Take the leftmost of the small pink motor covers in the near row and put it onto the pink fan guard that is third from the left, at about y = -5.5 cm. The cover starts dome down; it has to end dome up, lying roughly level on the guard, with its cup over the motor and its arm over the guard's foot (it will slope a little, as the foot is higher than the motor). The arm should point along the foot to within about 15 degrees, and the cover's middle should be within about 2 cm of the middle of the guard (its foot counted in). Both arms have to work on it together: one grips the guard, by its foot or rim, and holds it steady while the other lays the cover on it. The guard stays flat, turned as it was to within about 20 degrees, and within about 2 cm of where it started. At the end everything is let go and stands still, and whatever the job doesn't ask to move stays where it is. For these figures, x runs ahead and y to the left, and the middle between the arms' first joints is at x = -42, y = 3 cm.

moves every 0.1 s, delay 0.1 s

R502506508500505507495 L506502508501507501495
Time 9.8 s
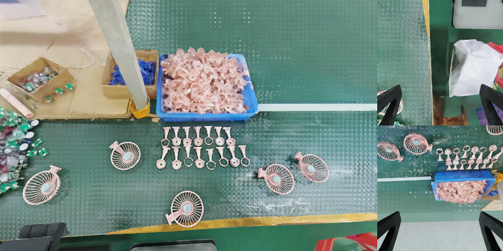C563 R556551229499581559400498502089e595546140 L443599228498600499506499400089e393510174

R504514516500510514495 L513506515502515502495
R506517520501512516491 L518507519503520502491
R505516519501511516491 L519506518503520501491
R506516520501512516491 L516506519503519502491e510499516
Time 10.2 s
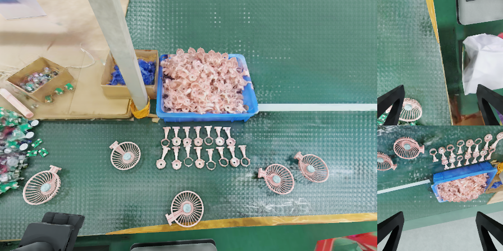C563 R557556236489580559404477515077e595549139 L448601235496600503483502401077e395512179

R506516520501512516491e495518500 L516506519503518502491e511499517
R506517519500512516491e494519501 L518505521504519502491
R505512520502512516491 L518504522505520502491
R506511521502512516491 L516506520503519503491
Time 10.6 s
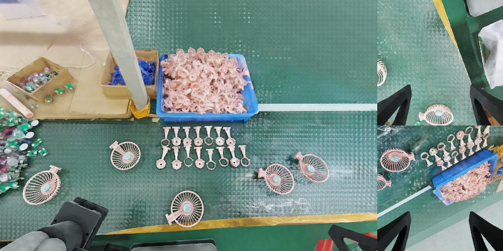C563 R559562245481577561416455530063e593554139 L454603244494599510458506409064e399513185

R505516520501511517491 L516507518502519503491
R506516519500512516491 L517507518503519502491
R508516519500513516493 L517506518503519502491
R504515515497511515500e496512504 L516506519503519502491
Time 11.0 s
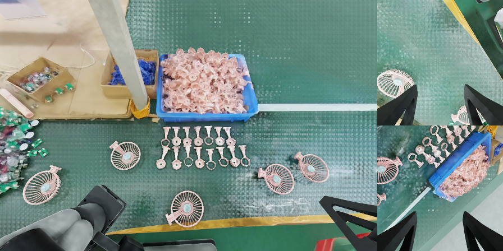C563 R559567252474572564431439540051e593556140 L459606250493599514439507421051e402515190

R502513512495510515500e497511506 L517505520504519502491
R500506508493510514500 L518505520504519502491
R495505503490508514500 L518506519503519502491
R492508499487507514500 L519506521504519502494
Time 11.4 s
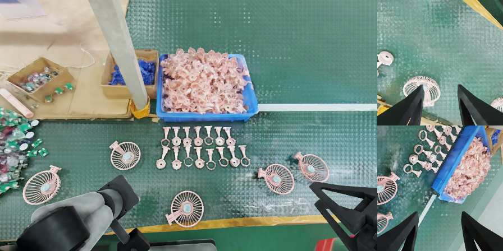C563 R558571256467571562451431553049e593559141 L465609258494598519420506440037e406518196

R492507499486507514500 L519507520504519501500
R491507499486507514500 L519507519503519501500
R491507499486506513500 L518506519503519502500
R491507499486506513500 L519507518503519502500
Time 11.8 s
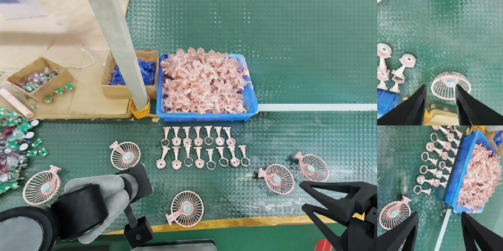C563 R553574256456575550473436572049e594558145 L472611268496596526406506466033e413521202

R491506500486506513500 L520507517503519501500
R491507499486507514500 L520507518503519501500
R491507499487507514500 L518508517502519502500
R491507498487506514500 L519509517502519502500
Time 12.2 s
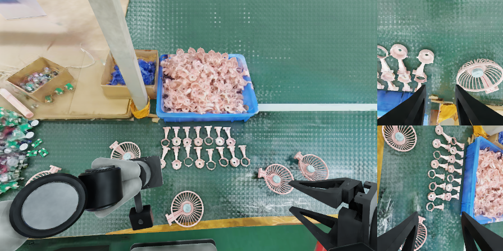C563 R550576256447574542490446583049e595557148 L478613276500595530401504488033e419523207

R491506498486506513500e506490508 L520508516502519501500
R491506499486506513500e507488508 L519510516502518501500
R490507499486506513500 L518511516502517501500
R491508499487506514500 L514518514501513501500
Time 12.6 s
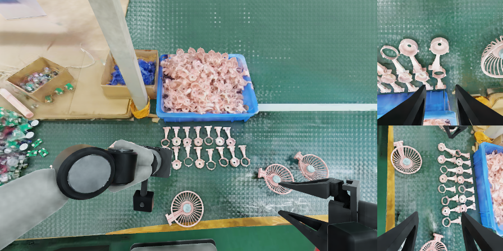C563 R546578255437571532505463593049e596555150 L484615284505594534401501513033e429526212

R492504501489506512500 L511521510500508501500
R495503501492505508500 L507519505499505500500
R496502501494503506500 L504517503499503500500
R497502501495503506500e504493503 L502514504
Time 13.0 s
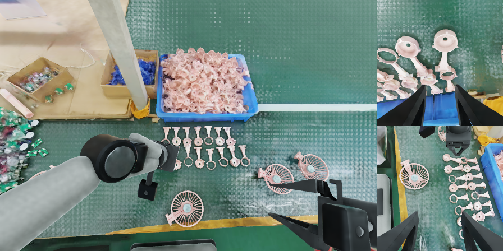C563 R542580255429565526516479596049e597554153 L487622290508593535403499523033e439531215

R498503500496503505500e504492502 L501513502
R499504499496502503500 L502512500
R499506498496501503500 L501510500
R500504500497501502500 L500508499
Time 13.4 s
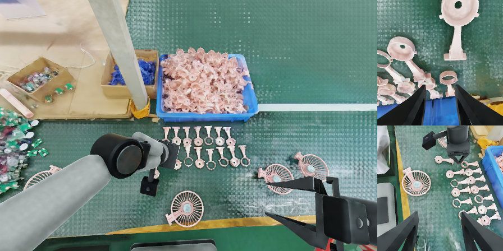C563 R541580255426562525520484597049e598552154 L487626292507593535403499523033e443533216

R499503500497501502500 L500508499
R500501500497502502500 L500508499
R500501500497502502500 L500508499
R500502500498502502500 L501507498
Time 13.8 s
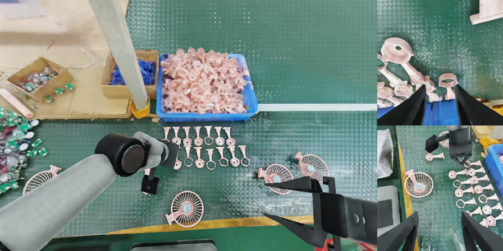C563 R541581255425561524521488597049e598551154 L487628293507593535403499523033e445534216

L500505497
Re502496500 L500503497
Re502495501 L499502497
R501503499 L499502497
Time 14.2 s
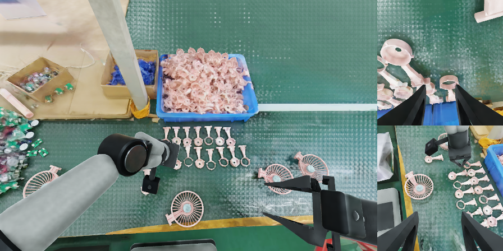C563 R540580255424561524523489597049e598551155 L487628293508593535403499523033e446535216

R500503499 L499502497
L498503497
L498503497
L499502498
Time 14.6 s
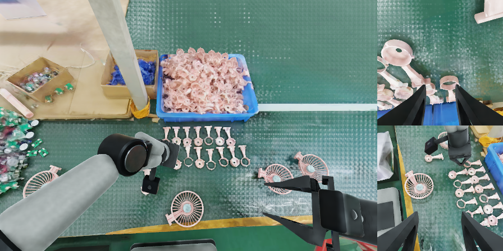C563 R540581255424561524523490597049e598550155 L487629293508594534403499524033e446535216

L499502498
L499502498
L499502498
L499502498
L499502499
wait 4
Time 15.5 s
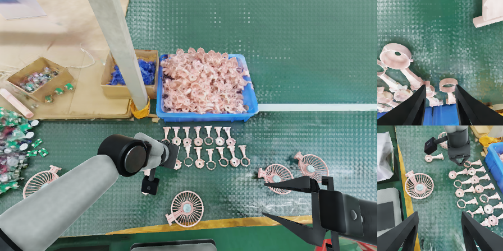C563 R540581255424561524523490597049e598550155 L487629292508594534403499524033e443535215

L494495490500496500500
L486491480500491500500
L475493477500487501500
L467493482501485502500
L471498483501486501500
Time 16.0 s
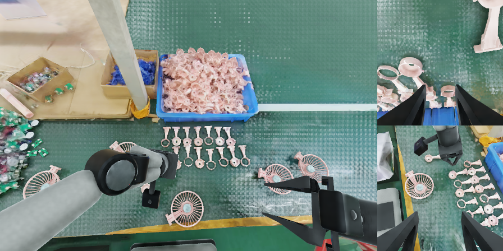C563 R540581255424561524523490597049e598550155 L485627284506594534401501514033e434534213

L480501483500489501500
L484503486500491501500
L491502492500494501500
L491503494500495500500
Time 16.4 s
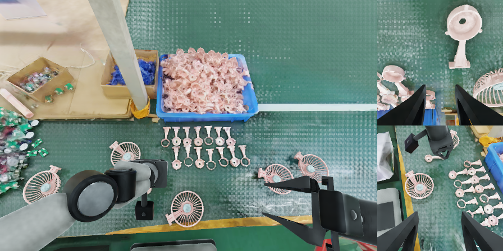C563 R540581255424561524523490597049e598550155 L479626278500594535400500500033e424532209

L492504492500495500500
L490506490499495501500
L491506491499495501500
L493503494499496500500
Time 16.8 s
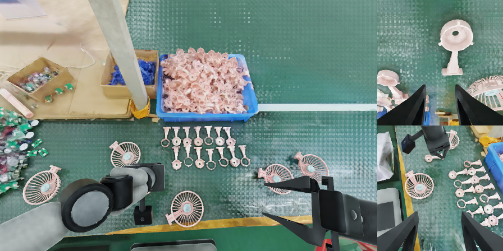C563 R540581255424561524523490597049e598550155 L477627276499594535400500495033e422532208

L494503494499496500500
L493503494500496501500
L494504493500496501500
L494504493499497501500
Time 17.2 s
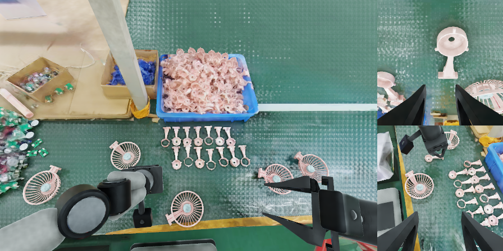C563 R540581255424561524523490597049e598550155 L476628274498593536400501492033e421532207

L495503496
L496502498
L497501498
L497501498
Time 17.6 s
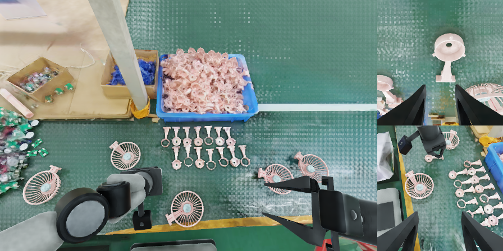C563 R540581255424561524523490597049e598550155 L475628273497594535400500492033e420532206

L497501499
L497501499
L497501499
L497501499
L498501498
L498501499
L498501499
hold
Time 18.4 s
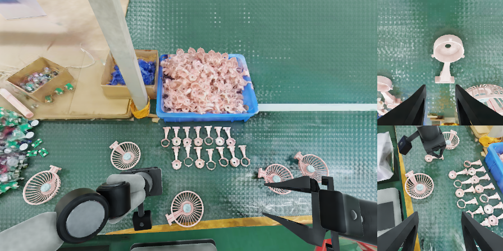C563 R540581255424561524523490597049e598550155 L475629273497594535400500491033e420533206

hold
L498501499
hold
R496502500495502506500 L496506499500501500500
R492504500490505512500 L495511498500504500500
R490505500487506514500 L495514498500504500500
R491501502488506513500 L498513499
R491501503488507513500 L501511500
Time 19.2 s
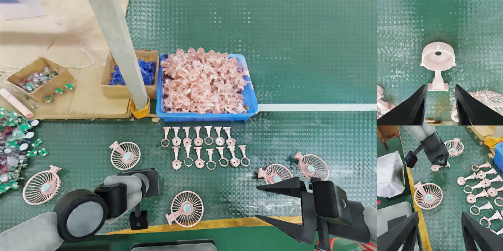C563 R537584254417552520529508595049e598550156 L472632273497594535400500492033e420534206

R491501503487507513500 L504510501
R491501502487507514500e501498507 L504506500500501499495
R491501502488507513500 L503503499499501500495
R491503501488506513500 L502500500500501500491
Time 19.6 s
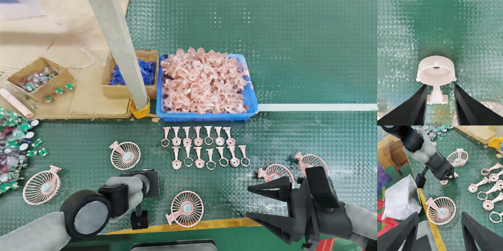C563 R532585254409537521534535587049e598551159 L472636273497594535400499492028e421536206

R490503501488506513500 L502499501500501500491
R490501504488506513500 L502499501500501500491
R489501503487504514500 L502500500500501500491
R489500504487502514500 L502488498500501499492
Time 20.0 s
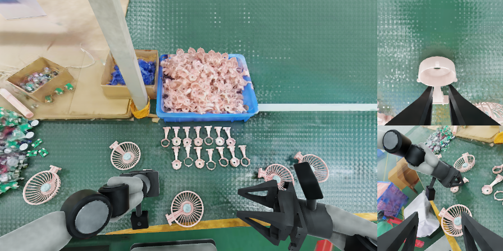C563 R528588253405524521532557576049e597554161 L472636273497594534400499492014e421535206

R489499505487501513500 L502477496500501499494
R487497506487499513500 L503468498500500495495
R486496507487498514500 L500465501501500493495
R486495506487497515500 L501470501500499489495
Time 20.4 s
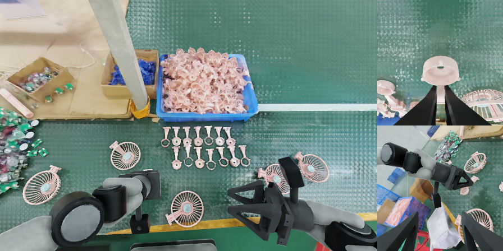C563 R525590255403514519523574563049e594557165 L475628271502594534400504493009e418532205

R486495506487497515500 L506472503500499485495
R486495506487498515500 L508473504500499482506
R485495506487498515500 L508475502500500482500
R484496505487497515500 L508476502500500482500
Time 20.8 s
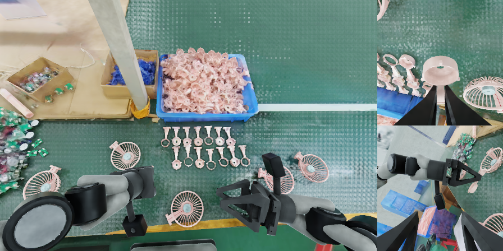C563 R519591256401497516504590543049e589562172 L478616272524590535404528492009e412527201

R484496505487497515500 L509476501499500482500
R485496505487497515500 L510475501499499482500
R485496506487497515500 L509477500499499482500
R485496506486497515500 L509478500499500482500
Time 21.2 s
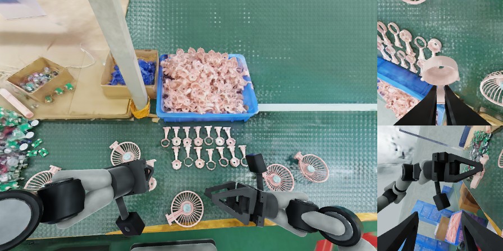C563 R514593258403482515486596524049e583566177 L482606273545582536415551491009e408525198

R484495505486498515500 L509478500499500482500
R484495505487498515500 L510477501499500482500
R484498505487497515500 L510476500499500482500
R482497506487497514500 L510476500499499482500
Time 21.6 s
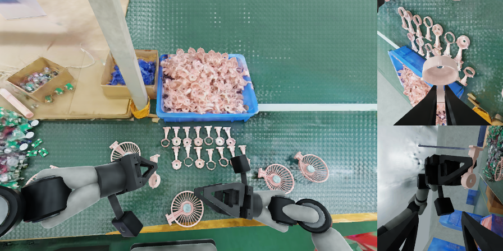C563 R509594259407468519467595503049e576570182 L486597274564568536430571491009e406526196

R480492507489498513500 L509477500499499482500
R485492505495498507500 L506486499499500489500
R487492504498498503500 L504491499499501493500
R488491504499499502500 L503491499500500493500
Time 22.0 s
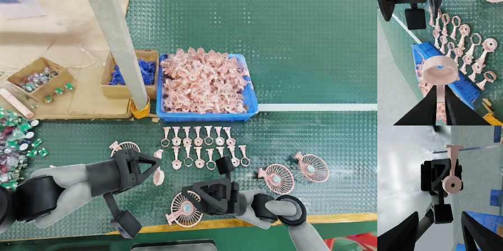C563 R503592261411459522457590492049e571573185 L488591274574557536442581490009e405527195

R487491503 L504491500500500493500
R487492502 L502494500500500495500
R489493502500499501500 L502493501500500496500
R491492502 L502493501500500496500
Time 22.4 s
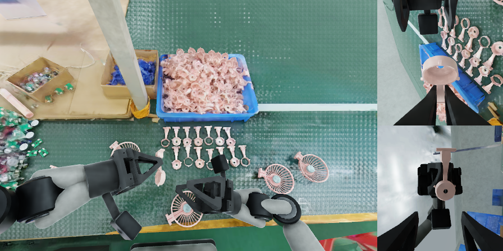C563 R500591261412459522456589490049e570573185 L489588274577552537448585490009e404528195

R492492502500499502500 L502494500500500496500
R492492502 L502495499500500496500
R491493502 L502495499500500496500
R492494502 L502495500500500497500
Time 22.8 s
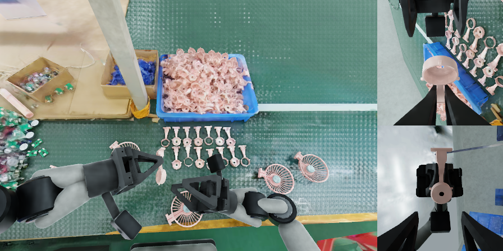C563 R498590262412458523455588489049e569573186 L489587274579549537451587490009e404529195

R495494501 L502496500
R496494501 L501496500
R497495500 L501497500
R497494500 L501497500
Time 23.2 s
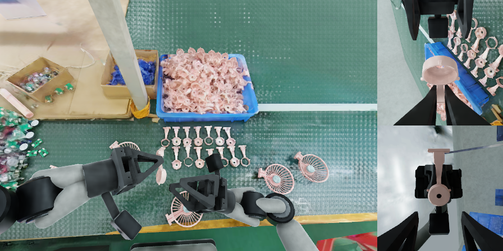C563 R497590262412458523455588489049e568574186 L490587274579548538452587490009e404529195

R497495500 L501497500
R497495500 L501497500
R497496500 L501497500
R497496500 L501498500
R497496500
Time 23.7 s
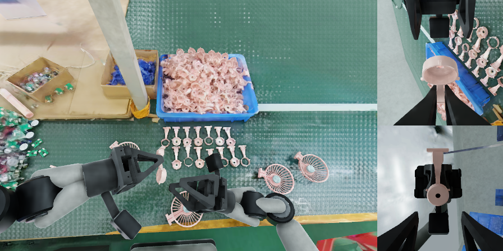C563 R497589262412458523455588489049e568574186 L490586275579548538452587490009e404529195

R497496500
R497496500
R497496500
R498496500
R499497500
R499498500
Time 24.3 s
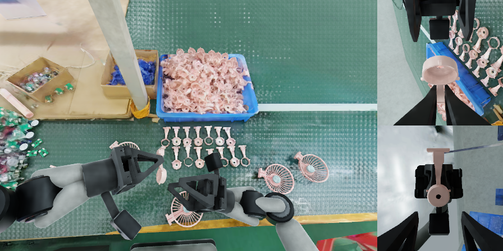C563 R496589262412457522454588489049e568573186 L490586275580547538453588490009e404529195

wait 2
R493496505
R487493510
R486491510
R489493508
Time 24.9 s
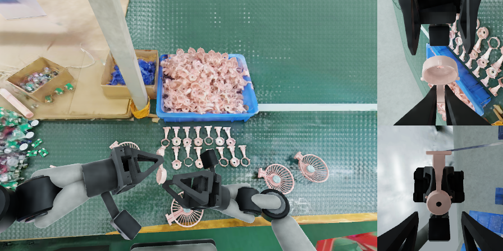C563 R492586265412457521454588490049e566573188 L490586275580547537453588490009e404529195

R491496505
R490496504
R494497503499500500495
R498499501499500500495
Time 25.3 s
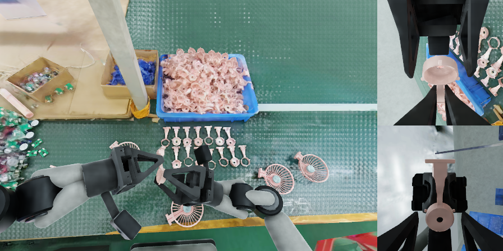C563 R488584266412457521454588489047e565573190 L490586275580547537453588490009e404529195

R501500501500500500491
R501501500500500500491
R501500500500500500491
R501501500500500500491
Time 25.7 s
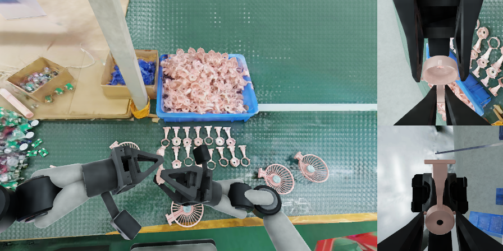C563 R488584266412457521454588489033e565573190 L490586275580547537453588490009e404529195

R501501500500500500491
R501501500500500500491
R501501500500500500491
R501501500500500500495
